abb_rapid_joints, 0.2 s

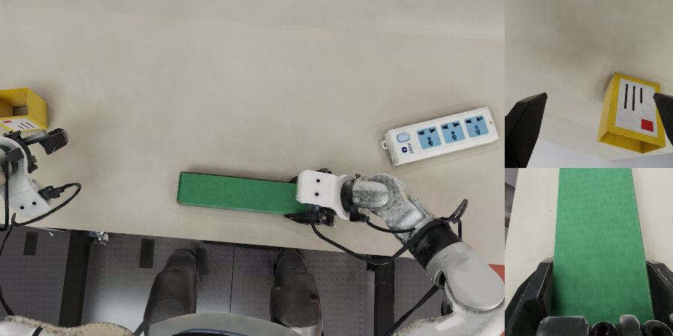R joints -64 -60 91 8 51 -9 42, 251 -62 15, -4 74 -67, 100 4 -1, 51. L joints -19 91 -13 19 57 -60 -21, 272 345 74, 47 -1 -88, -39 90 -21, 81. Camera 132 -12 852, 19 3 -98, 14 -99 0
T_ROB_R: MoveAbsJ [-64.2,-60.3,90.7,7.8,50.9,-9.3,41.9], vmax, fine, tool0;
T_ROB_R: g_MoveTo 50.7;
T_ROB_L: MoveAbsJ [-19.0,90.8,-13.1,18.9,57.3,-59.9,-20.6], vmax, fine, tool0;
T_ROB_L: g_MoveTo 80.7;

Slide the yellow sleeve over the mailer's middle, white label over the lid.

T_ROB_R: MoveAbsJ [-64.2,-60.3,90.7,7.7,50.9,-9.4,41.9], vmax, fine, tool0;
T_ROB_R: g_MoveTo 38.4;
T_ROB_L: MoveAbsJ [-6.4,95.6,-7.7,14.1,70.3,-48.3,-5.2], vmax, fine, tool0;
T_ROB_L: g_MoveTo 81.8;
